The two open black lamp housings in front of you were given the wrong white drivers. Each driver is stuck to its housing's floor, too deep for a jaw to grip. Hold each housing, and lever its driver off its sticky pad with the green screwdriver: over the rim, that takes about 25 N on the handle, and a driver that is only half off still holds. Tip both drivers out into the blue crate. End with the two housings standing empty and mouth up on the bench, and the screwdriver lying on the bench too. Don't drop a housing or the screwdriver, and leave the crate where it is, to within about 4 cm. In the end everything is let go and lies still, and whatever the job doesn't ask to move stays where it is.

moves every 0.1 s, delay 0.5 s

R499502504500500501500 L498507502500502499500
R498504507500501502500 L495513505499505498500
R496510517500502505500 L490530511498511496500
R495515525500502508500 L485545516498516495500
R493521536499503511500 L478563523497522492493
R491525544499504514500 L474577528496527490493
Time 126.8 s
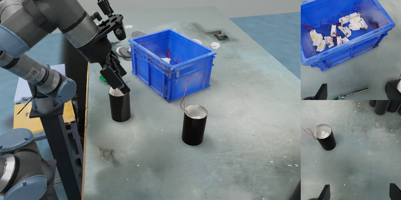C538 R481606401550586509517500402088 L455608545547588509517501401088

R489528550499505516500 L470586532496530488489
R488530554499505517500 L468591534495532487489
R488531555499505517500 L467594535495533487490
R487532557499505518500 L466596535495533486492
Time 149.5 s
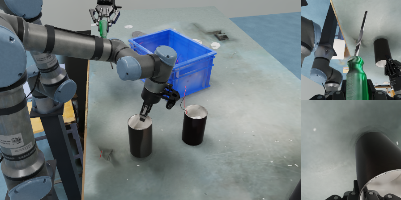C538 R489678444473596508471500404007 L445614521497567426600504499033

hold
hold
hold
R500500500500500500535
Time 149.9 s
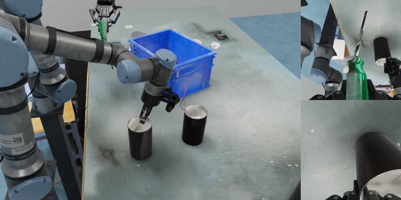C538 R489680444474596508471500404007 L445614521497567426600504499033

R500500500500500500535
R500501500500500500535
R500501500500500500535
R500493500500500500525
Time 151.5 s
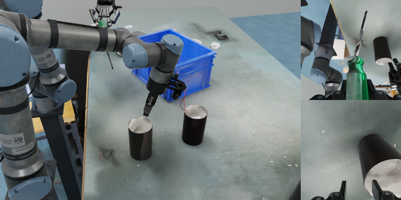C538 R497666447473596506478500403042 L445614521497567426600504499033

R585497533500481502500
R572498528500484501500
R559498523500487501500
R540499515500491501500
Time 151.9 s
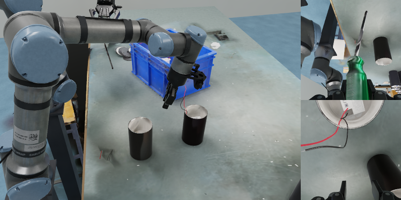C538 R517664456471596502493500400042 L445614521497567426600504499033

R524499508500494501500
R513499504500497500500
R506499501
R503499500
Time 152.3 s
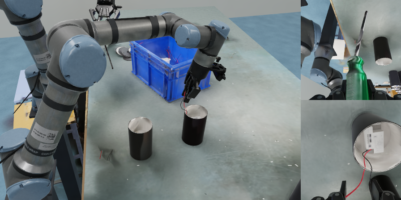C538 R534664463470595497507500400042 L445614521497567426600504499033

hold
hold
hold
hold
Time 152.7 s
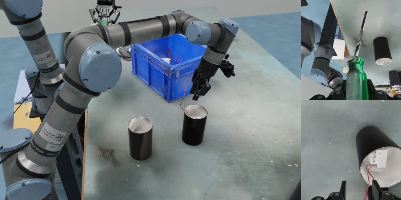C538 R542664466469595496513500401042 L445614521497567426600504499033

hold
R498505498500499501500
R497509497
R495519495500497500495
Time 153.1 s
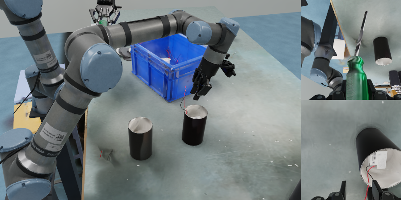C538 R543664466470595496513500401042 L445614521497567426600504499033

R494527494500497500495
R495532494500497500490
R495534495501497500490
R497535497501498500490
R498534498501499500491
R499529499500500500493
R499524500500500500494
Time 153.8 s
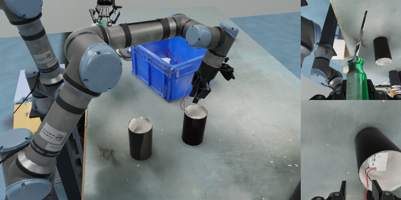C538 R541669464469595495516500401039 L445614521497567426600504499033

R499517500500500500471
R499511501500500500472
R500506501500500500473
R500503501500500500474
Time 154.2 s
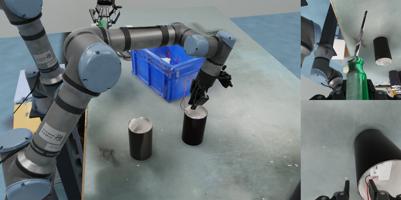C538 R541677464469595495517500401030 L445614521497567426600504499033

R500501501500500500486
R499501501500500500494
R499498501500500500494
R499495501500500500494
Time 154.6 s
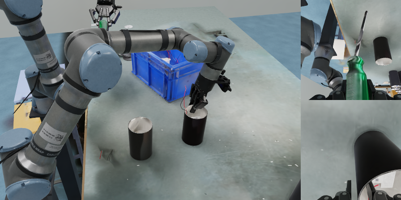C538 R541680463469595495517500401015 L445614521497567426600504499033

R499492500
R499490500
R500490500
R501491500
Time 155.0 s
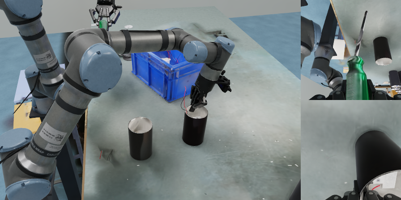C538 R541680464469595495517500401007 L445614521497567426600504499033

R501493500
R501494500
R500495500
R500495500
R500496500
R500497500
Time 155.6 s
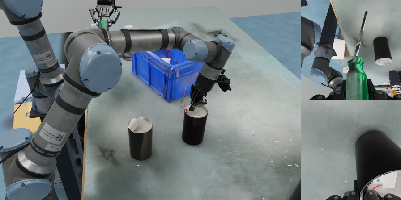C538 R541679464469595494517500401007 L445614521497567426600504499033

hold
hold
hold
hold
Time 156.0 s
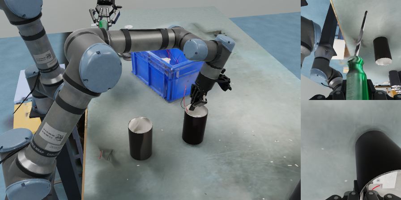C538 R541679464469595494517500401007 L445614521497567426600504499033

hold
R499501502500505500494
R498501504500511500494
R495501508500525500494
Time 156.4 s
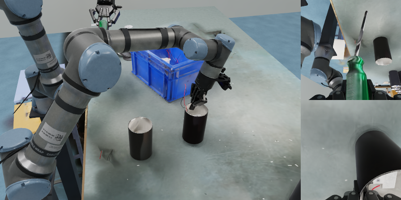C538 R541678464469595495517500401007 L445614521497567426600504499033

R492501511500537500494
R489500513500548500494 L506500493500503501490
R487500514500555500494 L511500486500506501490
R486500512500560500494 L529500472500512502490
R485500511500563500494 L545500461500518503490
R483500508500564501494 L564500452500520503490
R481500506501565501494 L579501447501521504490
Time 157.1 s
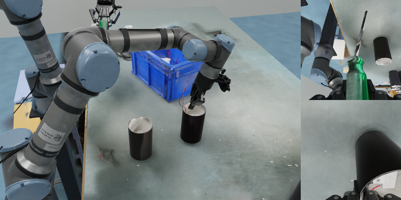C538 R540678465469595500499500400007 L445614521497567426600504499033

R479500503501565501494 L589502445501520503490
R477500500501565500494 L595502445501518503490
R474500498501565500494 L597503444501516503490
R471500497501565500494 L597503444501515502490
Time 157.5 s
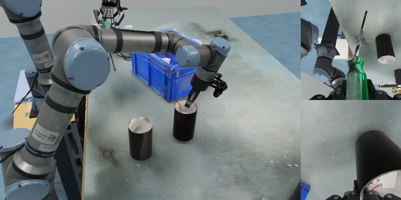C538 R536678469474595516447500415007 L452614514487567427599506488033

R468500496501565500494 L586505444501512502490
R466501495501564500494 L575507444500511502490
R467501495501558500494 L551512444500508501490
R470501495501551500494 L532516445500505501490
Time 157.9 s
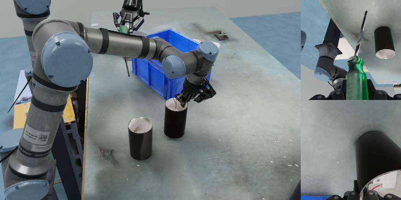C538 R532678469484595526414500449007 L471614503475567430596508474033

R477503496500537500494 L515519451
R484506497500526500494 L505520457
R491508498500515500494 L501524470
R495510499500508500494 L499527480
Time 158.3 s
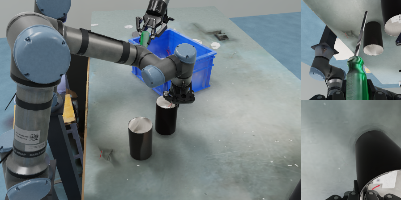C538 R524678468500595530400500501007 L492615491466567434592510463033

R498509500500504500494 L499529489
R499507500 L500532494
R499506500 L500528497
R499505500 L500524498
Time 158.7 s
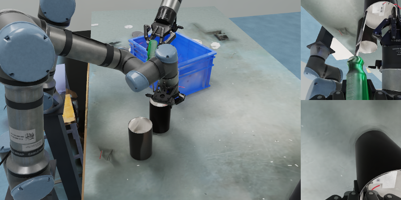C538 R518679467511595528407500537007 L498620478464566435591511460033

R499504500 L500516499
R500503500 L500510499
R500502500 L500505499
R500502500 L500502499
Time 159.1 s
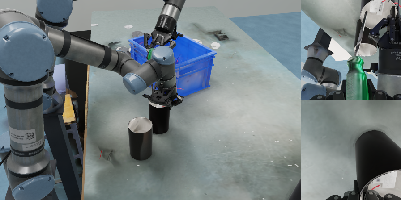C538 R518680467513595528408500540007 L498627475464566435591511460033

R500502500
hold
hold
R499502500
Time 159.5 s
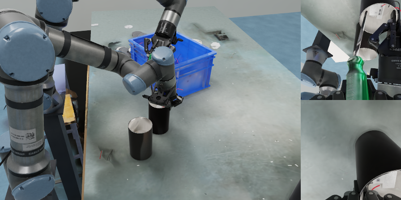C538 R518680467513595528408500540007 L498631475464566435591511460033

R499502500
R499502500
R499502500
R499502499
R499502499
R499502499 L501503499
R499502499 L502506499501500501490
R499502499 L502512498
R499502499 L502518498
R499502499 L501523499
R499502499 L499525500500500500490
R499502499 L495523502498500497490
R499502499 L491520504497500494490
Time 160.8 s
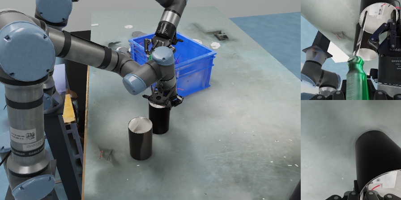C538 R518680467513595528408500540007 L498631475464567435591511460033

R499502499 L486515507495500489490
R499502499 L483511508494500487490
R499502499 L483507508494500487490
R499502499 L485505507495500488490
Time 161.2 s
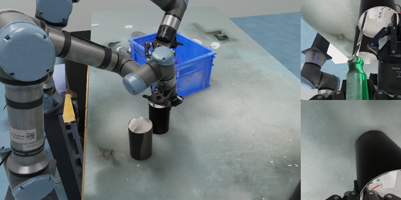C538 R518680467513595528408500540007 L498636474463567435591511460033

R499502499 L487504506495500489490
R499502499 L489503505496500491490
R499502499 L490502505497500492490
R499502499 L491502505497500492490
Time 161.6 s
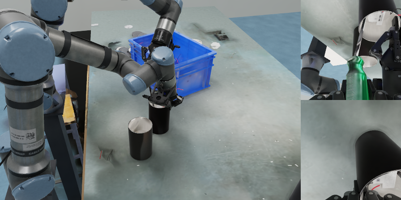C538 R518680467513595528408500540007 L495640476469567432592502460033

R499502499 L491501505497500493490
R499502499 L491501505497500493490
R499502498 L491501505497500493490
R499502498 L491501505497500493490
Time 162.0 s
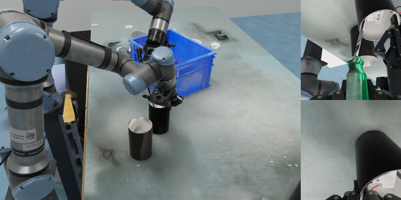C538 R518680467513595528408500540007 L492640477475567430591493460033

R499502498 L491502505497501493490
R499502498 L491502505497501494490
R499502498 L492501505498501495490
R499502499 L493499504498500496490
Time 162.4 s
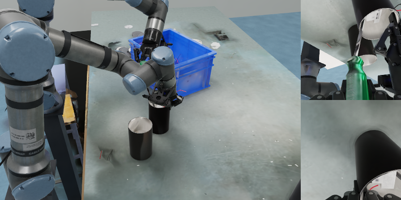C538 R518680468513595529408500540007 L490640478479566428591486461033

R499502499 L499490501501500501490
R499502499 L505481499503500506490
R499502499 L512468496505500511490
R499502499 L517458495506500515490
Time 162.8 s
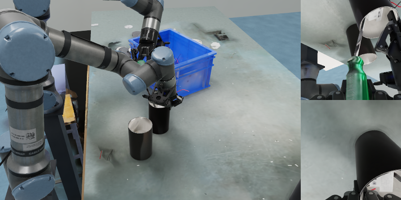C538 R518680467513595528408500540007 L488641479483565426590479461033

R499502499 L521450496507500516490
R499502499 L524444497507500517490
R499502499 L523448498507500515490
R499502499 L520454499506500512490
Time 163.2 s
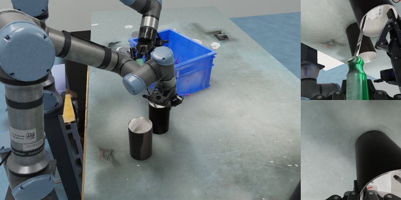C538 R518680467513595528408500540007 L488637479482566427590481461033

R499502499 L514469499504500509490
R499502499 L509481500503500505490
R499502499 L505491500501500503490
R499502499 L503496500
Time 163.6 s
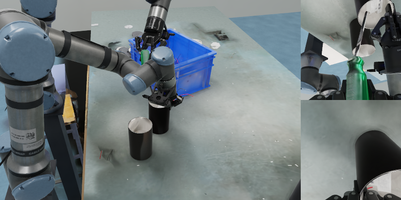C538 R518680467513595528408500540007 L492627478474567430591494460033

R499502499
R499502499
R499502499
R499502499
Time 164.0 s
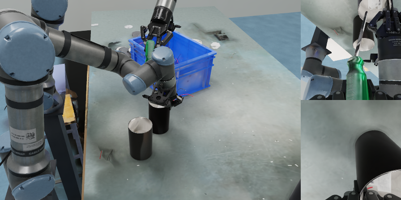C538 R518680467513595528408500540007 L496618478469567433592503460033

R499502499
R499502499
R499502499
R499502499
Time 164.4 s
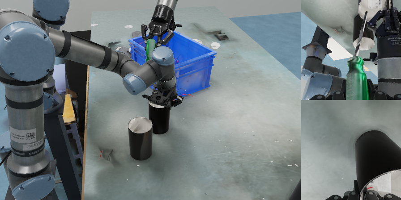C538 R518680467513595528408500540007 L496617478468567433592504460033

R499502499
R499497499 L500498509
R500492499 L500496518
R500474500499494500494 L495496539501503496490
R500455502499489498494 L490497557501505493490
R501430505498479495494 L476507571502512484490
R501413507498471494494 L462515579503518475490
R501400510496464489494 L449525582505524467490
R501392512496459486494 L440532582506528462490
R502392522496457479494 L434537582506531458490
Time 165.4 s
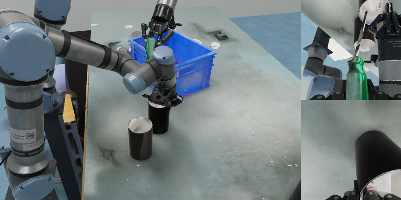C538 R518678467512595528408500538007 L496617484468567433591503459033

R504394530496456474494 L431540581507532457490
R506402547498457470494 L430541581507533456490
R508409561500458468494 L430542580507534456490
R510420573503461464494 L430542580507534455490
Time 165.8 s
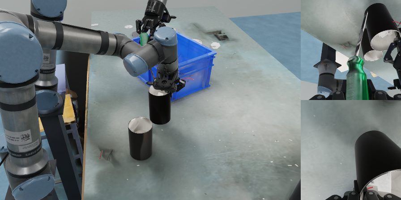C538 R518661469511595528402506518007 L489620500473574439584488448033

R511427582507464460494 L430542580507534455490
R512443586511467455494 L432545576507534455490
R512455588515470452494 L435548573507534454490
R511471587519473450494 L446558561507534453490
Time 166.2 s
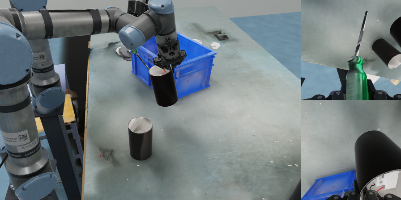C538 R519636476519593531405525482007 L473629520487584448559465427033

R510481585522474450494 L455568552507535452490
R509489584526475451494 L464579541508536450490
R507493582529476452494 L471587533508537449490
R506497578531478452494 L475593529508536450490
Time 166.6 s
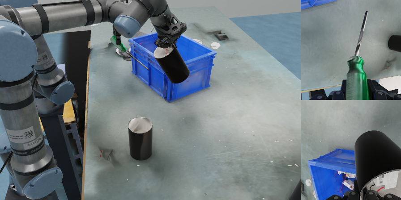C538 R523618498538580546432558456007 L454641542508588454514453413033

R505500573534481452494 L477596527508534452490
R503506560537484452494 L476599527507530457490
R501512548540487452494 L475599527506526462490
R499518532542489452494 L477592524504520470490
